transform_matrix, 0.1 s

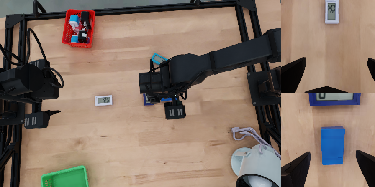R 6 -113 42, -1 -3 -100, 100 0 -1, 59. L 4 247 132, 0 -36 -93, -100 0 0, 78. Camera -129 1 722, 21 -2 -98, -8 -100 0
right matrix: -0.004 1.000 -0.007 0.006 1.000 0.004 -0.026 -0.113 -0.026 -0.007 -1.000 0.042; gripper: 0.059
left matrix: -0.003 -1.000 -0.004 0.004 -0.931 0.004 -0.364 0.247 0.364 0.002 -0.931 0.132; gripper: 0.078

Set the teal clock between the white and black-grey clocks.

right matrix: 0.034 0.999 -0.006 0.016 0.999 -0.034 -0.010 -0.110 -0.011 -0.006 -1.000 0.043
left matrix: -0.004 -1.000 -0.006 0.004 -0.932 0.005 -0.364 0.247 0.364 0.004 -0.932 0.132; gripper: 0.079
